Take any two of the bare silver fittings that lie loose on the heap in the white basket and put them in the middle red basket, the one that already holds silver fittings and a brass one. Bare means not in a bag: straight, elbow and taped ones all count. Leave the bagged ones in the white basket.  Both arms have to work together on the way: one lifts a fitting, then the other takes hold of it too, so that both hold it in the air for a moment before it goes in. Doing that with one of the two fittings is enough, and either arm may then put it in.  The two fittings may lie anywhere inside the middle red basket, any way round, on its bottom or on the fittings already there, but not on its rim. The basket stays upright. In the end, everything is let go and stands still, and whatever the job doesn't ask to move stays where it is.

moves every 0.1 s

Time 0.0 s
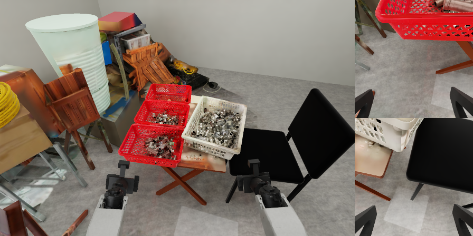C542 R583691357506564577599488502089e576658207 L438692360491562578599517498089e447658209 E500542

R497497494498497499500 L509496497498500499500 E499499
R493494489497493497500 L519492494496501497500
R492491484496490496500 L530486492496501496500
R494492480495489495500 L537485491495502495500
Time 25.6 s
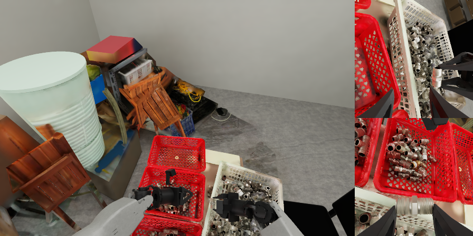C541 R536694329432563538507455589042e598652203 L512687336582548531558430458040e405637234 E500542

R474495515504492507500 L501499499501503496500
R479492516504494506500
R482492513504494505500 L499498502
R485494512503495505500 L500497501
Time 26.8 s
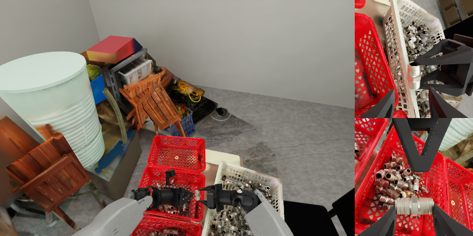C541 R522693338418549530499447585042e592653216 L512688336583547530555429456039e405637234 E500542

R496496503
R497496501
R498497501
R498497501
R498496500
R498496500
R498497500
R499498500
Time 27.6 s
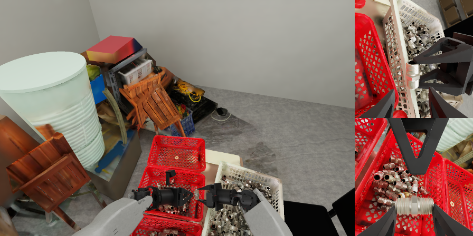C541 R521692338418549530499447585042e592653217 L512688336583547530555429456039e405637234 E500542

R499498500
R500498501
R500498500
R500498500
hold
L500498500
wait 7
R500498500
R500498500
hold
hold
L505500502
R500498501 L510502503
L513505505
L517504505
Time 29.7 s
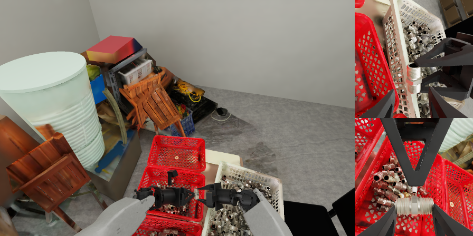C541 R521692338418549530499447585042e592653217 L515690337583547530555429456039e407638235 E500542

R500498500 L513503505
L510502505
L508501504
L507502503
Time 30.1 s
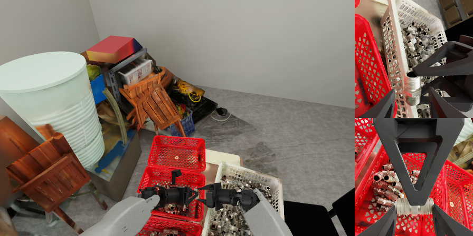C541 R521692338418549530499447585042e592653217 L519691338583547530555429456039e410640237 E500542

L507501502
L508502503500500500495
L508502503500500500495
L506501503
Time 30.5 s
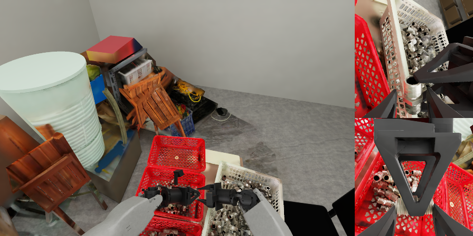C541 R521692338418549530499447585042e592653217 L521692339583547530555429456034e413640238 E500542

L504499502500500500490
L501499501500500500495
L501498501500500500490
L501499501500499500490
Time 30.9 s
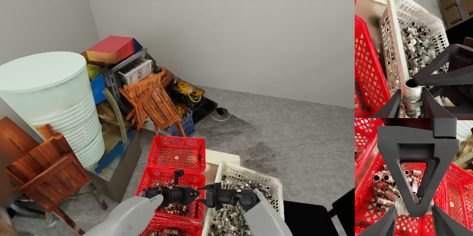C541 R521692338418549530499447585042e592653217 L522692339584546529555429456023e413641238 E500542

L501499500500500500490
L500498500500500500490
L500498500500500500495
L500498500500500500495
